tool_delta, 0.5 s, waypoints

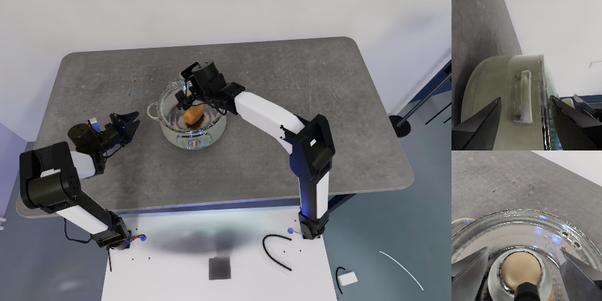R -132 663 569, -57 58 58, 72 1 70, 63. L -314 743 512, 61 16 78, 19 -98 5, 45. Camera 867, -1 89 46, 100 1 0

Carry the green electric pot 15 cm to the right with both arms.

R477500507499491501501 L500500500500500500499
